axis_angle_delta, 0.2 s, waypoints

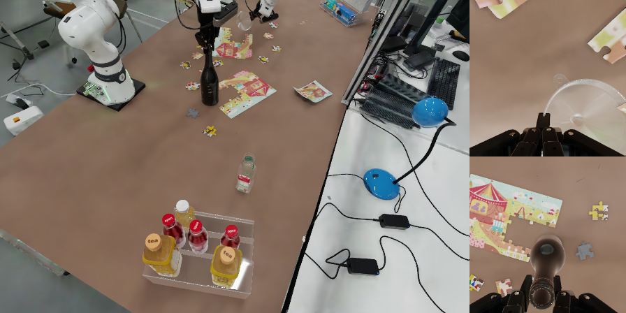R 384 -342 280, 0 1 -100, -10 -99 -1, 30. L 282 386 59, -54 30 -79, -47 -88 -1, 2. Camera 851 -1140 873, -20 53 -82, 90 44 6

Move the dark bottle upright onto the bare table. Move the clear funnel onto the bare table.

right position: -0.3 -1.9 2.7; rotation: -0.24 0.93 0.28 0.4; gripper: 0.0
left position: 0.7 1.8 2.8; rotation: 0.12 -0.71 0.69 0.4; gripper: 0.0
